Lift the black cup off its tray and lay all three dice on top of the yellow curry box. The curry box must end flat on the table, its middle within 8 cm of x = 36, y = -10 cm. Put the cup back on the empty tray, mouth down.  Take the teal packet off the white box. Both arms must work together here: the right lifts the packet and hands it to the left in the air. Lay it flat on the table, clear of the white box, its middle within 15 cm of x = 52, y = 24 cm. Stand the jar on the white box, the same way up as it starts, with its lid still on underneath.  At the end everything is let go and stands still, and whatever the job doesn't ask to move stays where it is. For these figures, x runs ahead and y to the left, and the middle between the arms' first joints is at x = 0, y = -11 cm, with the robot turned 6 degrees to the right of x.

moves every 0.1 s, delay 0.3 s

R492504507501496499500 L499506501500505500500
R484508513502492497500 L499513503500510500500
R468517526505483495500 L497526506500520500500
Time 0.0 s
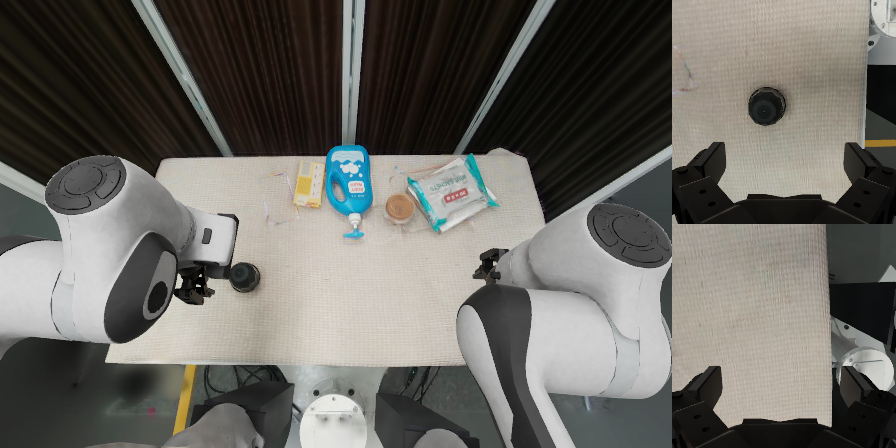C569 R562655270500600496492496400085e553569154 L442653285501600501493501400085e429569167

R456527536506476493500 L496539507499528500500
R445538546506470490500 L495550509498534501500
R439545551506466489500 L496556510497537501500
R437548555506464488500 L497558511497538501500
R436548558506463488500 L498558511497539502500
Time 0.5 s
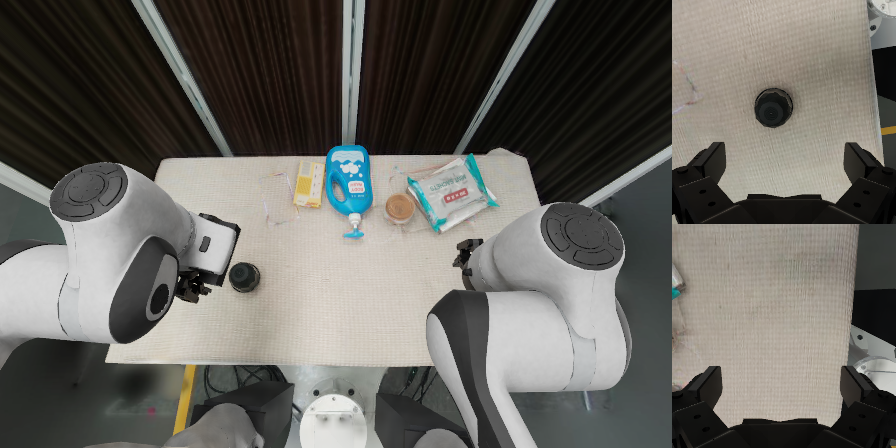C569 R553657277504600505508505400085e554568158 L441657287501600503473504404085e429569168

R435546560506463488500 L497558511497539502500
R434544562506464488500 L497557511498539502500
R432543563506464489500 L497557511498539502500
R431544564506465490500 L497557511498539502500
R431545565507466490500 L497555510497538502500
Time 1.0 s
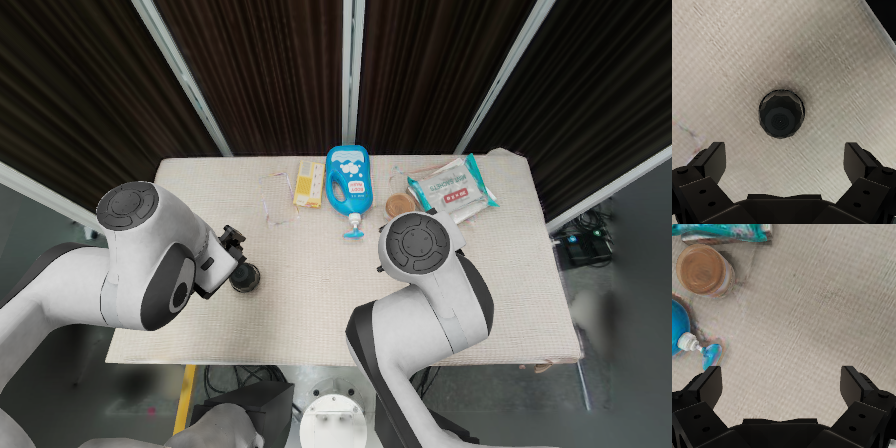C569 R529671296515596523552512415085e552562179 L439676291501600503431503427085e425564181

R430546566507467491500 L496553509497536502500
R429547566507467492500 L497545508497530502500
R427547566506467492500 L497537506498523502500
R433548561506469492500 L499524505498515502500
R438548558506471493500 L500515504499508502500
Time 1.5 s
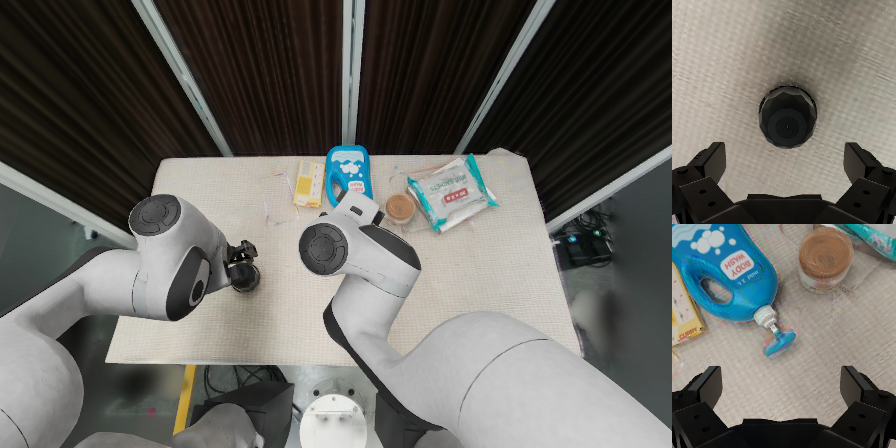C569 R504683316516589542587507451085e547564209 L437693295502600502406502467085e426561198

R452547550505480496500 L500508504499504501500
R463545544503488498500 L500505503499503501500
R474544539501495500500 L499505503
R479543536 L499506502
R484539532 L500506502
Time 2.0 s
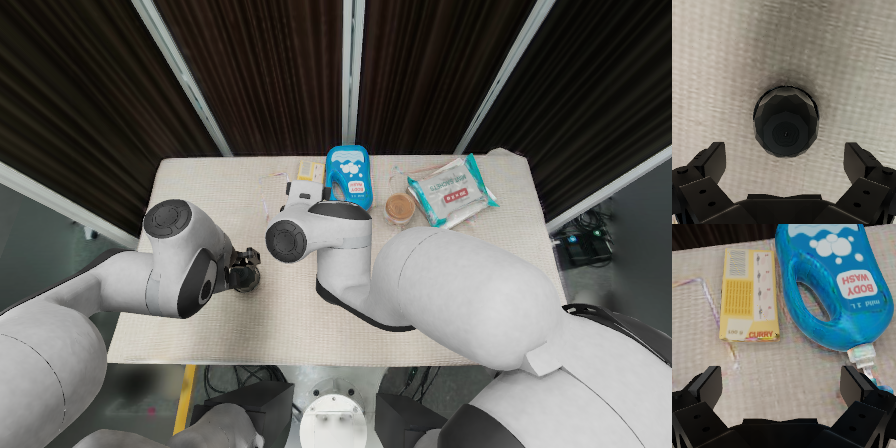C569 R483697335508585553599500486085e542577236 L437699295501600501402501481085e427561207

R486537528 L500506502
R490527521 L500506502
R492518514 L500506502
R494510509 L500506501
R496506506 L499506501
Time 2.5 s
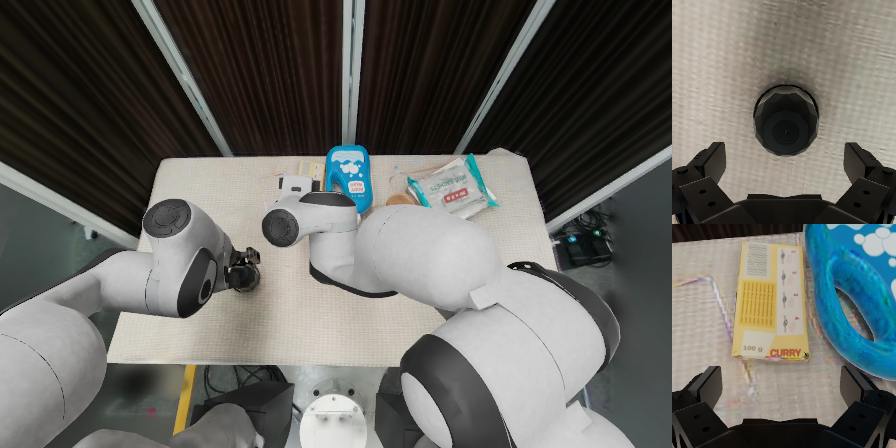C569 R477710345506585553599499490085e538588248 L437699296501600501402501481085e427561207

R497505505 L499505502
R498505504 L499504502
R498506504 L499503502
R498506504 L499503501
R498506504 L499503501
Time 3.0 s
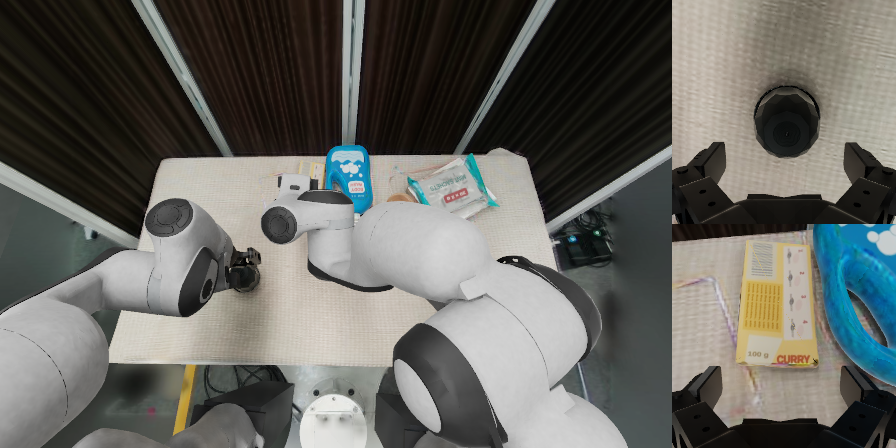C569 R476712347506585553599500490085e537591250 L437700296501600500402501482085e427561208

R498506504 L499503501
R498506504 L499503501
R498506503 L499502501
R498506502 L499502501
R499504502
R499502502
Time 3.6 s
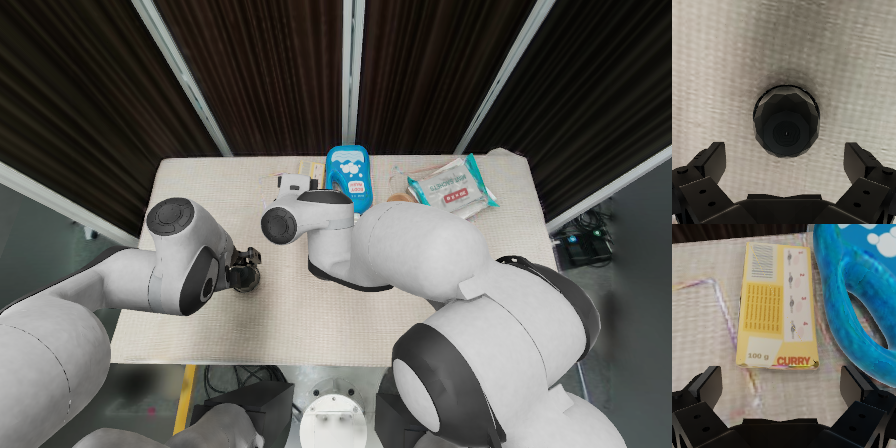C569 R476712347506584553599500490085e537591250 L437700296500600500402500483085e427561208

hold
hold
hold
hold
hold
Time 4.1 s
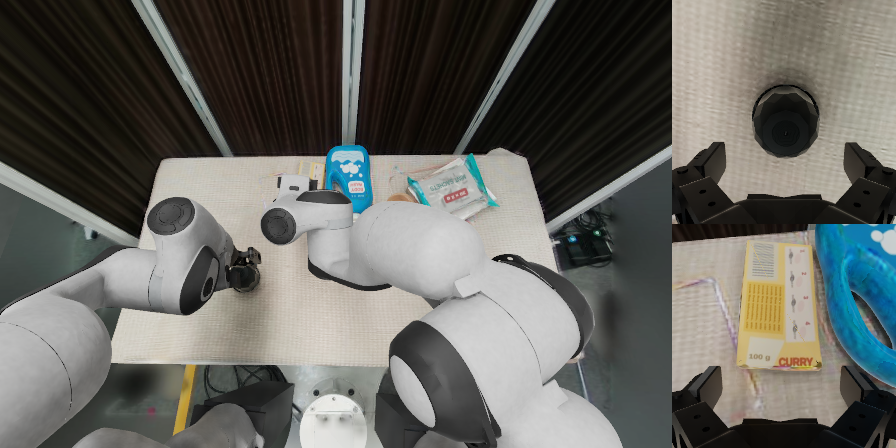C569 R476713348506584554599500489085e537592251 L436700296500600500401500483085e428561209

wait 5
R500504505500499497500 L500508500
R499509510500499495500 L500515501
R498514515500499493500 L500524500
R498517518499499491500 L500530499
R497518518499498491500 L501532498
R498518517498498491500 L502532497
R499516514498498494500 L502530496
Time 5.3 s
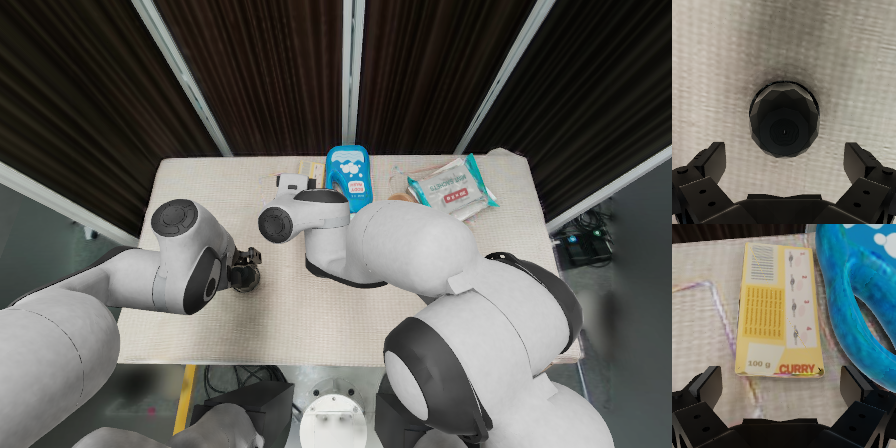C569 R476715350509584554599497489085e535595252 L436704297499600501401499484085e429562213

R500513511498499496500 L502528496
R501508507498499497500 L502520497
R502505505498499497500 L502517497
R502503503498499497500 L503514498
R502503502498499497500 L504513499
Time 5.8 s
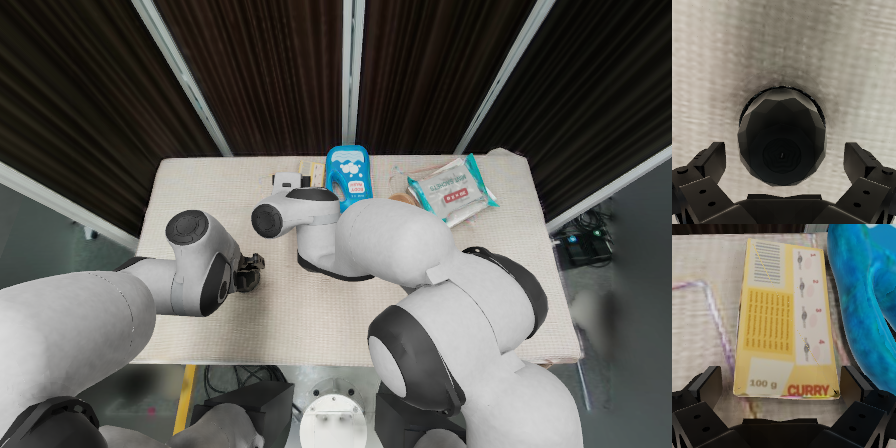C569 R475722355513583554599491489085e532602256 L436715297499600500401499484085e433564225

R504502501498499497500 L505509499
R505501501498499498500 L505506499
R506501501498499498500 L505503500
R506500500 L505501501
R504502500498499502500 L505500500
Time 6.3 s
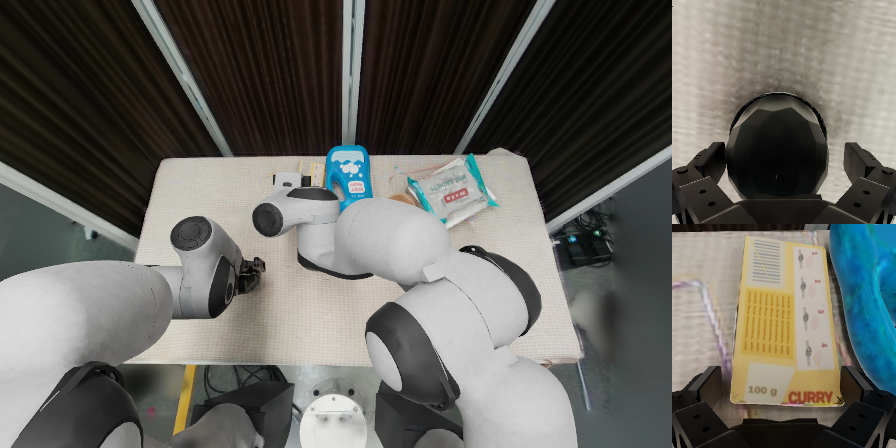C569 R475724356514583554599491489085e532604257 L435720296499600500401499484085e436565230

R502504500499498505500 L505500500
R501506500499498508500 L505500499
R502508499499499510500 L505500499
R503507498499500508500 L505500499
R503504497499500505500 L505500499
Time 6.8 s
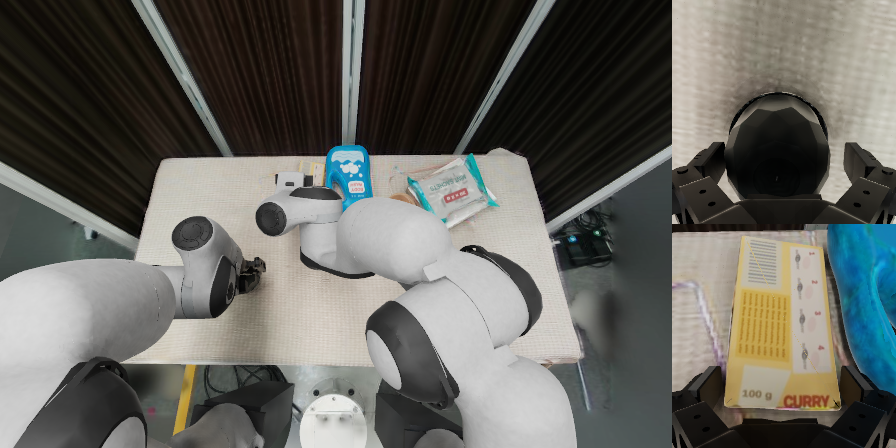C569 R476724357512583554599492490085e532604257 L435720296499600500401499484085e436566231

R502501496 L505500499
R501498496 L504500499
R501497496 L502500500
R501497496
R501497496
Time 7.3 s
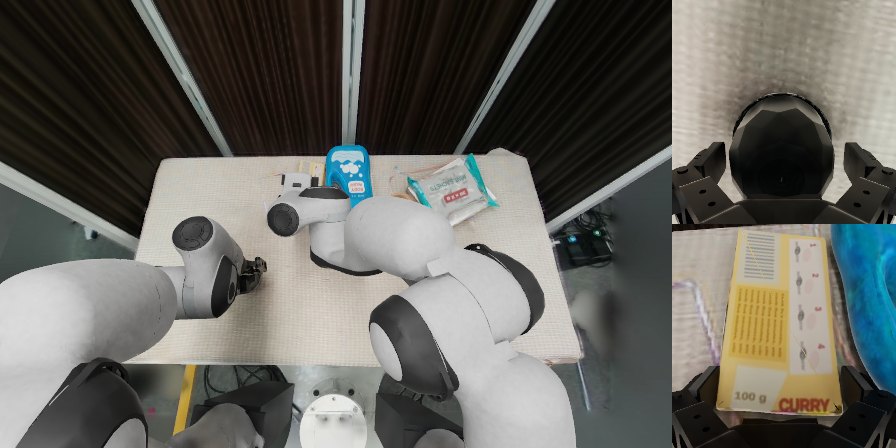C569 R476727357507583555599499490085e533605259 L436720296499600500401499484085e437566231

R502497496 L498500500
R503498497 L498500500
R503498497
R503498496
R502498496
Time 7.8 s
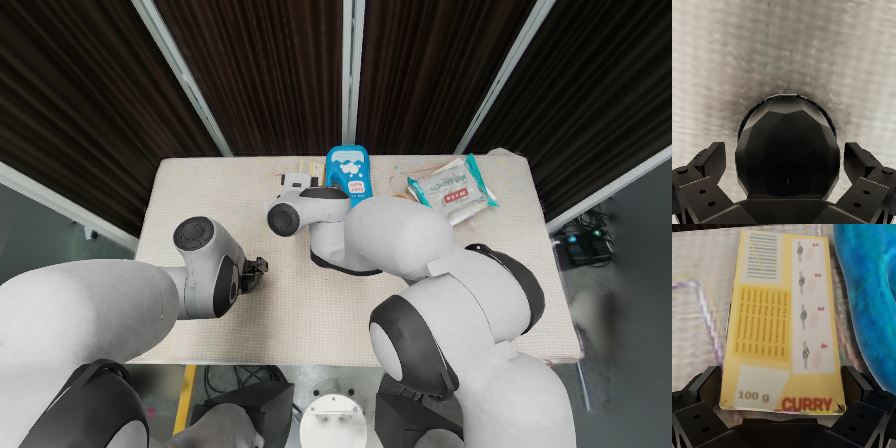C569 R476727357506584555600500490085e534605259 L437720296500600500401500483085e437566231

R502498496
R502498496
R502498496
R502498496
R502498496
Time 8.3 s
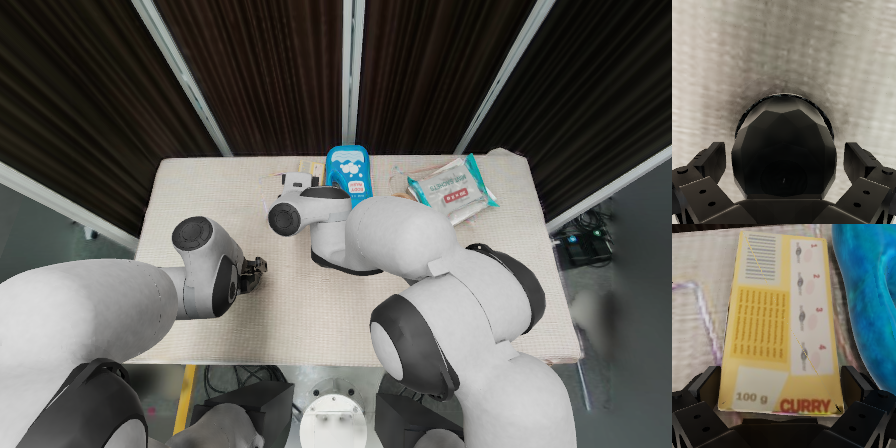C569 R476727357506584555600500490085e534605259 L436720296500600500401500483085e437566231

R502497497
R501497497
R501496498
R501496499
R501497499
R501497499
R501497499
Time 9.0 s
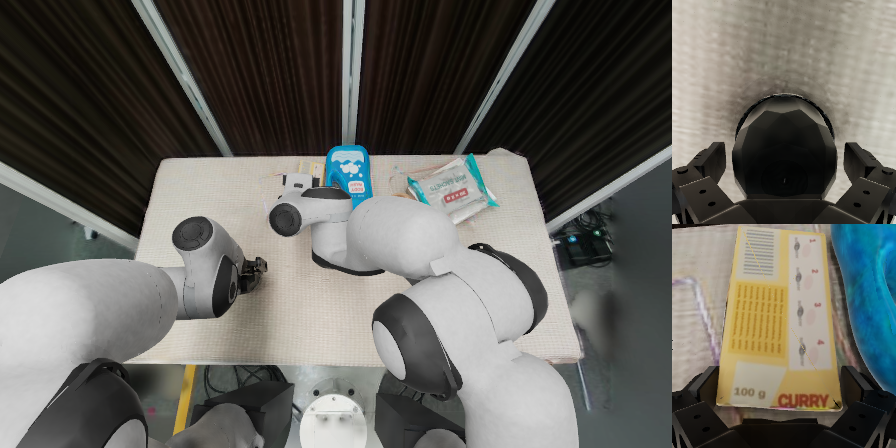C569 R476727357505584554600500490085e534605259 L436720296500600500401500483085e437566231

R501497499
R501497499500500500460 L500500500500500500460
R501497499500500500460 L500500500500500500460
R501498500500500500460 L500500500500500500460
R501501499500500499460 L500500500500500500460
R501501500500500500460 L500500499500500500460
R500500501500500500460 L500500499500500500460
hold
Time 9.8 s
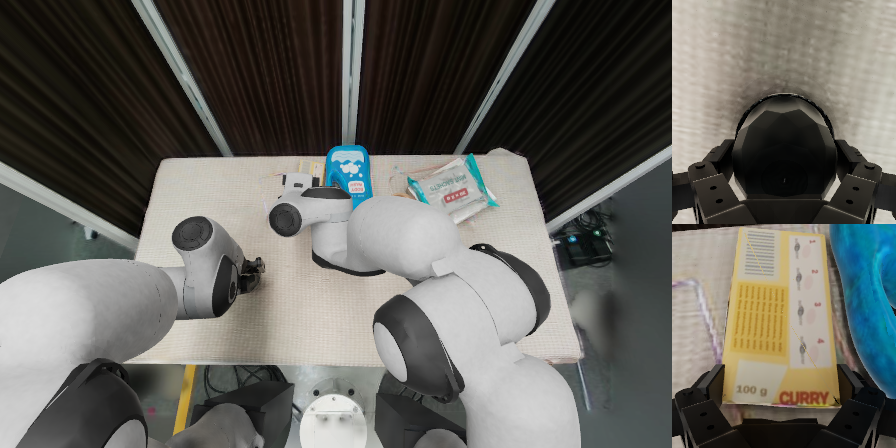C569 R476726356505584554600500490076e535604258 L436720296500600500401500483070e436566231

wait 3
R497490498 L500493499
R493481495 L500486498
R491472484 L500478498
R492467474 L500471497
R499473462 L501465496
R506482453499503498490 L501462496
R511490449499504498490 L500462495
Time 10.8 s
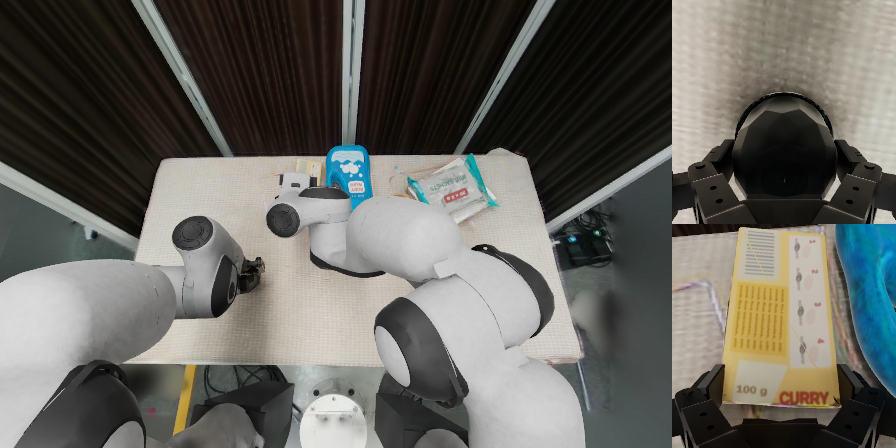C569 R474722355503584555600501492076e535602257 L436719297499600500401499484070e436565229

R512494448500503498490 L494461495
R513495449501502498490 L489459495
R513495450501502498490 L485458495
R510493466502502498490 L487466495
R510492467502502498490 L476474495
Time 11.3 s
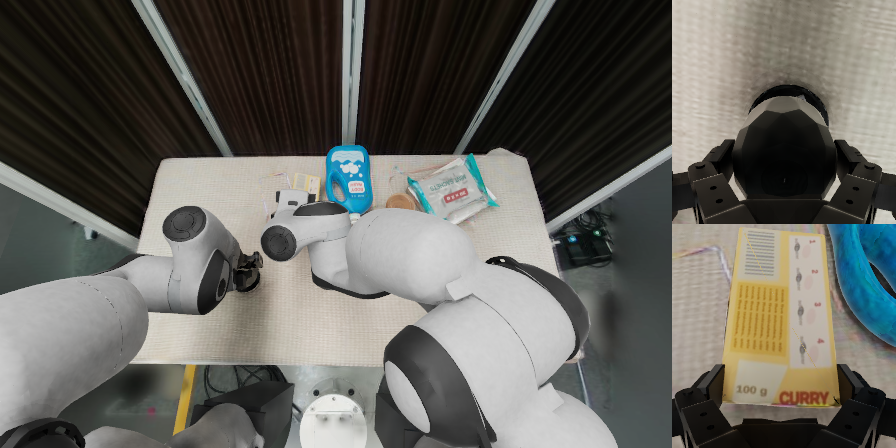C569 R474718338504585553600502491076e535591249 L436710297500600500401500484070e432563220

R510492466502502498490 L465481495
R510493461502502499490 L454486494
R509493470502502499490 L462489494
R509492469503502499490 L461488494
R509491467503502499490 L461487495
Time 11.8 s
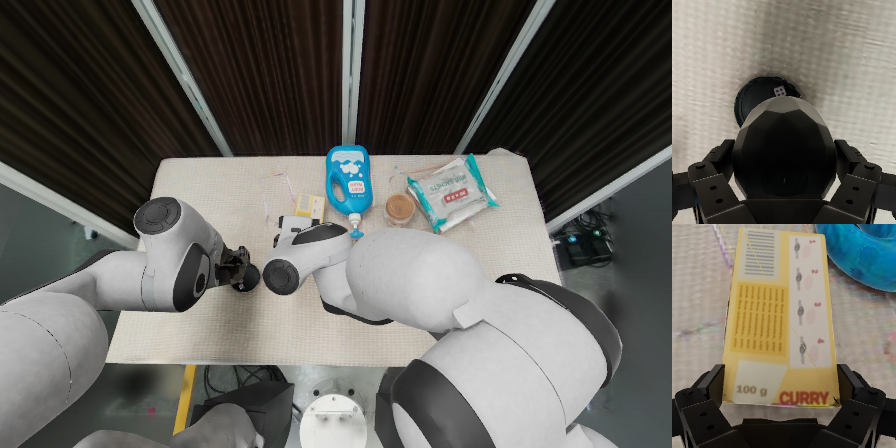C569 R477719322505585552599501490076e535584243 L429702298501600501402501483070e427561211

R509492462503502499490 L455487495
R507491471503501498490 L465487495
R507490469503501498490 L462488495
R507490468504502498490 L461488495
R508491463504502498490 L455488495
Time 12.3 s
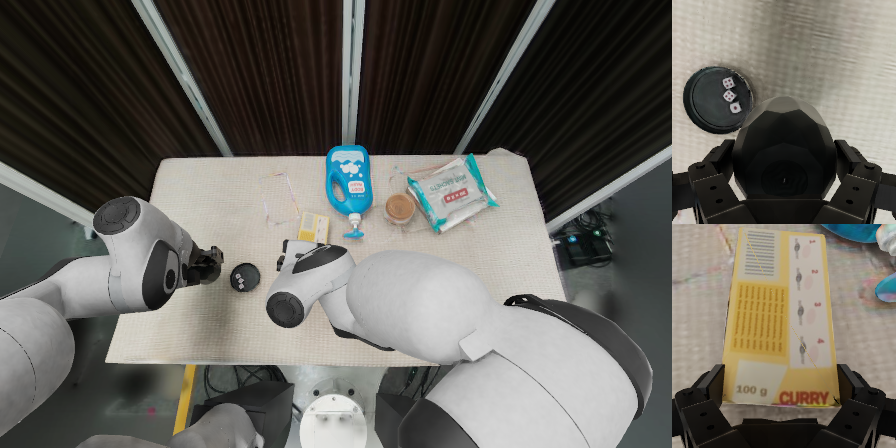C569 R480719308505586551599501488076e535579236 L414701297501600501402501482070e425561210

R507491473504502498490 L464490495
R507490471504502499490 L461491495
R507489470504502499490 L459492496
R507490465504502499490 L454493496
R505490475504501499490 L462495497497501501490
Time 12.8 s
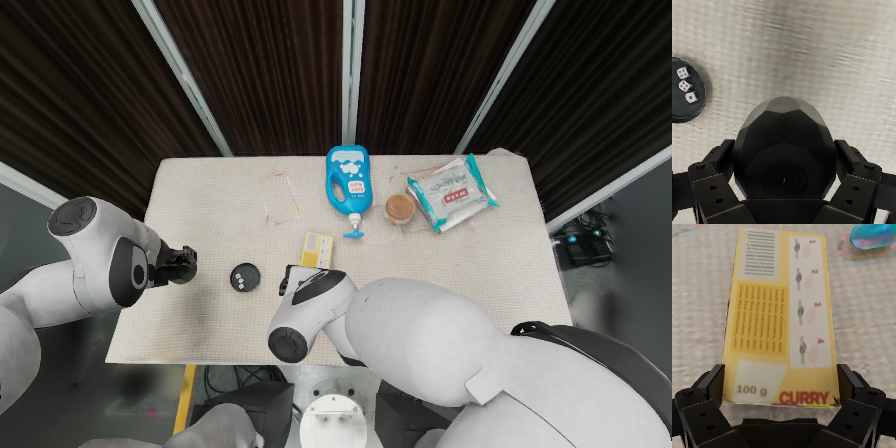C569 R482719293506586551599500488076e535574230 L400699297501600502402501482070e423562209

R504495482505501499490 L462496497497500501490
R503499489505501499490 L464498497497500501490
R502503493505501499490 L465498498497500500490
R500504495504501499490 L468498498497500500490
R498502499504501499490 L477499498496500500490
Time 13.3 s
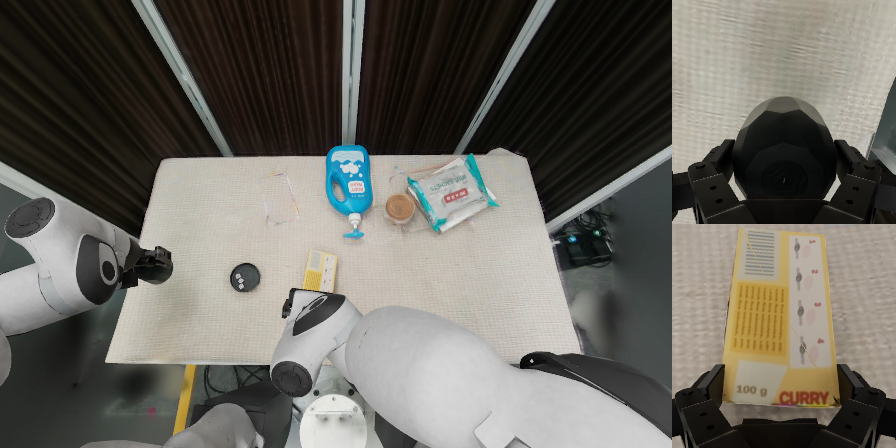C569 R485719281506586551599500487076e536571224 L387696297500600503402501483070e421562210

R496505503503501499490 L481499498496500500490
R495507505503501499490 L484499498497500499490
R495509507503501499490 L484499497497500499490
R494512506 L485499496
R494513506 L487499496497500499490
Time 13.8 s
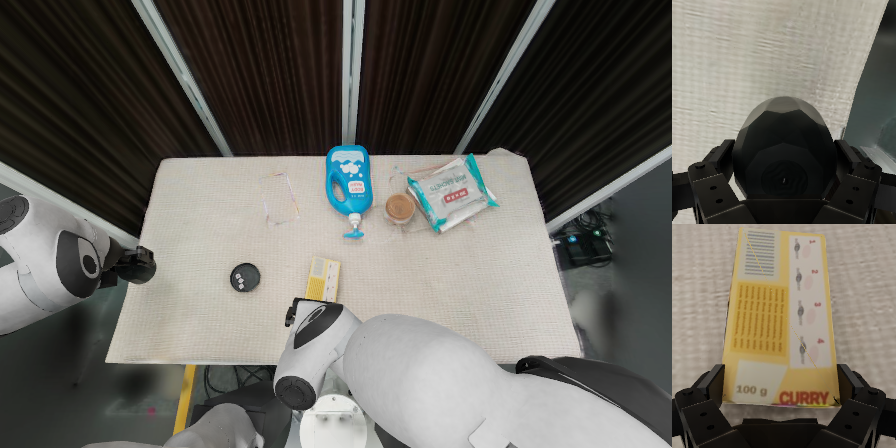C569 R486721277507585552599500487076e535571223 L377696297499600502401499483070e421562213

R493514507 L491498497
R492514508 L494499497
R491515509 L496499497
R490512510 L497499496
R489510511 L497499496
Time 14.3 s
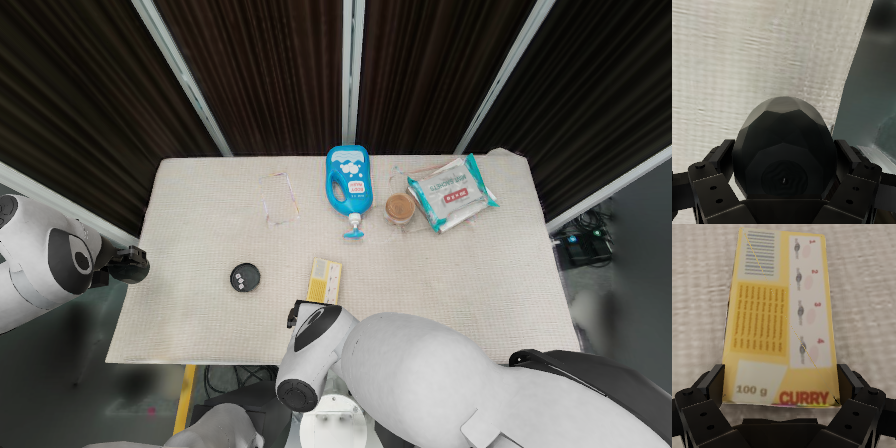C569 R487723276507585552599500486076e534572224 L373696297499600502401499484070e421562215

R488507512 L497499496
R488506512 L497499496
R489505512 L497499496
R489505511 L497499496
R489505511 L497499497
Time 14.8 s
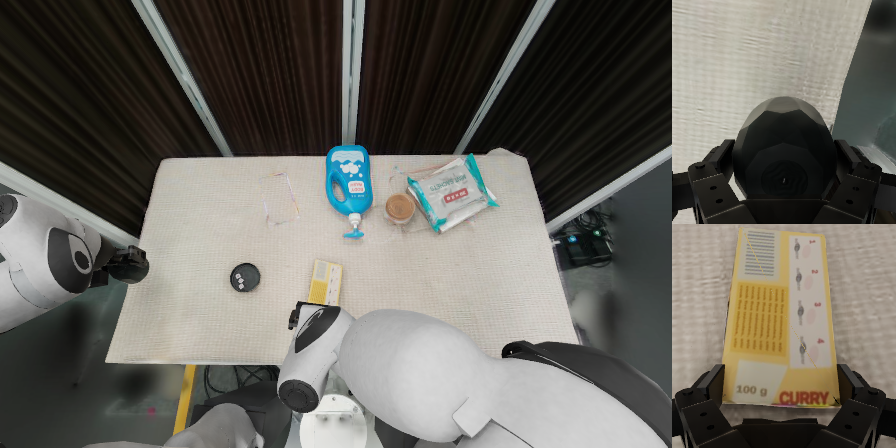C569 R488725276508585552599499486076e534573226 L373696297499600502401499484070e421563215

R489505511 L498499499
R489505511
R489505511
R490506510
R493506507
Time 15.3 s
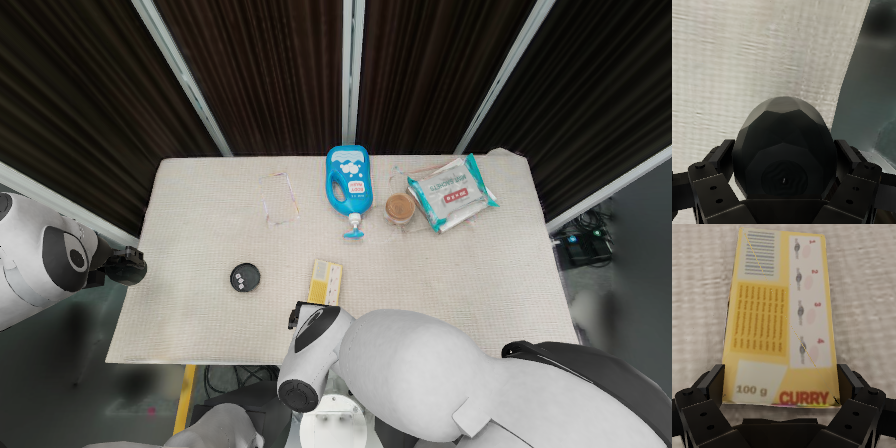C569 R488725276508585552599499486076e534573226 L372696296500600500401500483070e420563215

R497505504
R501503503
R502502501
R502502501
R502502501
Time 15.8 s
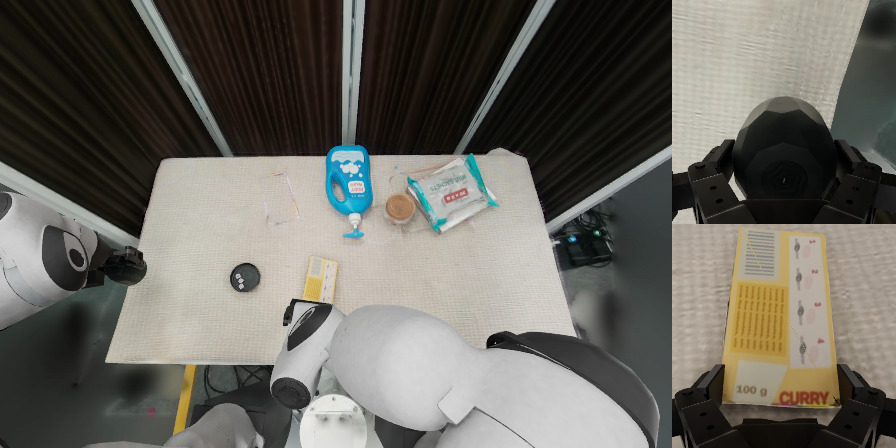C569 R484726279508584554599500486076e532575228 L372696296500600500401500483070e421563216

R502502501
R502502501
R502502501
R502502500
R502502500
R502502500
R502502500
R502502500
R502502500499500500514
R502502499499500500509
R502502499499500500509
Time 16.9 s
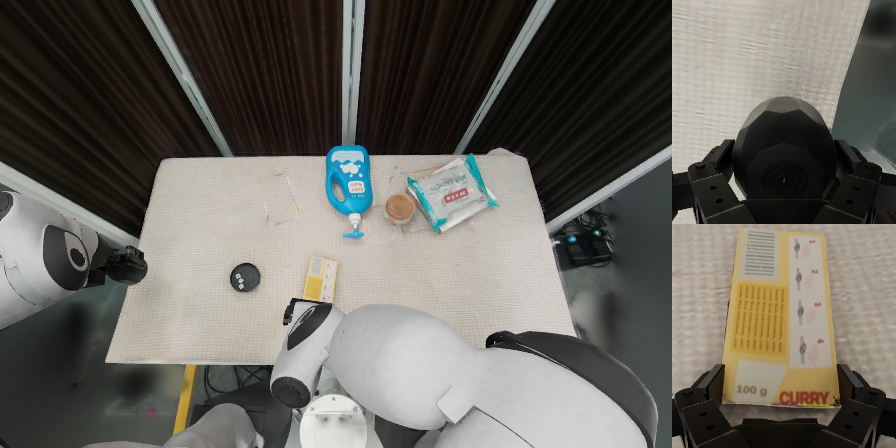C569 R484726279508584554599500486076e532575228 L372696296500600500401500483070e421563216

R501501499499500500505
hold
R497498499
R497497499
R497497499
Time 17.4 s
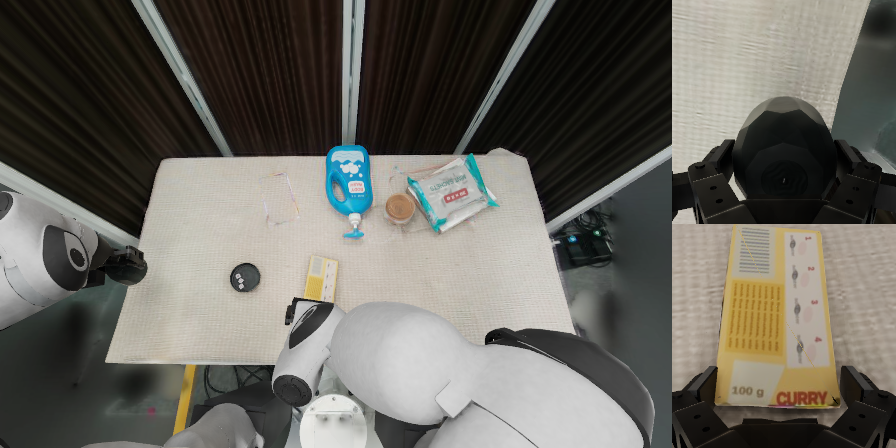C569 R486727279509584554599499485085e532575229 L372696296500600500401500483070e421563216

R497497499
R497497499
R497497499
R497487499
R498477498
R494462499499498501500
R491448501498497500500
R474452507492491498500
R460461511486485498500
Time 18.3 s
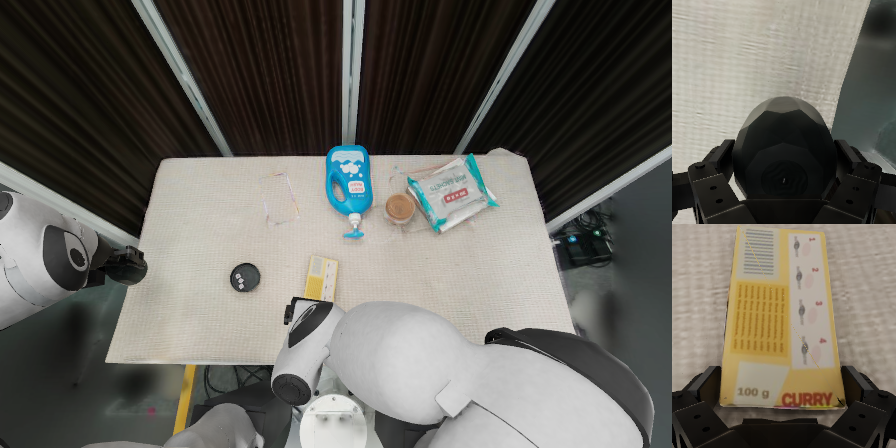C569 R484726279508584553599500486085e532575228 L372696296500600500401500483070e421563216

R448476516482481497460
R441489520479480498460
R436498522478479498460
R432506521476479498460
R431510522476479498476
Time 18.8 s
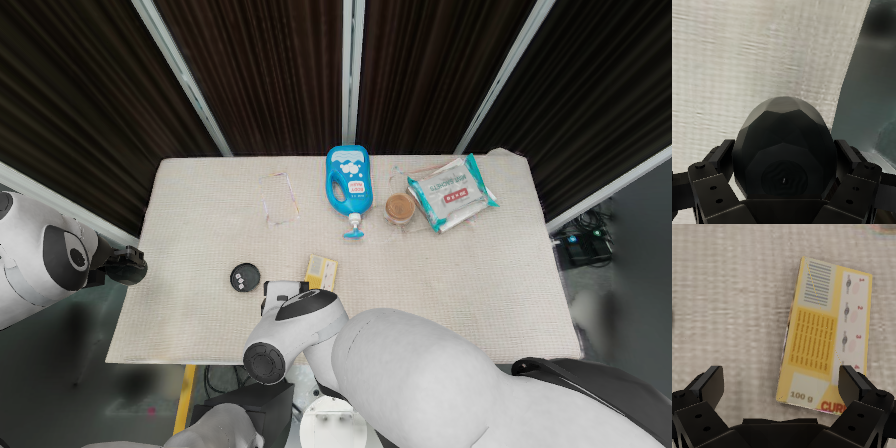C569 R471713283504591542600496500075e534572224 L372696296500600500401500483070e421563216

R429511521475479498485
R434511519476481499500
R440511517478483499500
R456513511483488500500
R469514506487492501500
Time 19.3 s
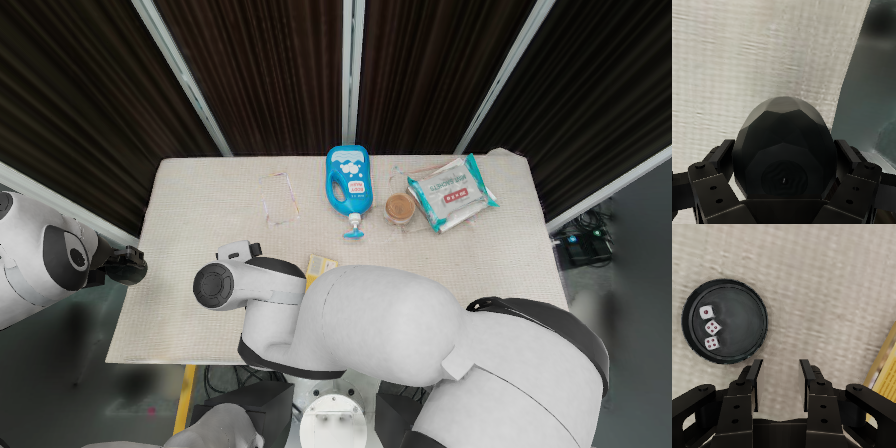C569 R448712291501598518596494527027e531581237 L372696296500600500401500483070e421563216

R481515500491495501500
R488513496494496501500
R491506493495497501500
R493499494497497500500
R494495496498497500500
